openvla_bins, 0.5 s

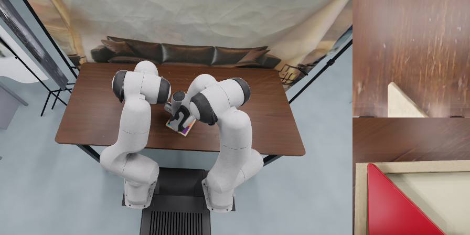R 15 -3 1253, 0 40 92, 85 48 -21, 66. L -215 -123 1321, -3 47 88, -5 -88 47, 54. Camera 1125, 2 -48 -88

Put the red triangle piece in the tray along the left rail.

126 130 127 128 128 128 204 128 128 129 128 128 128 178
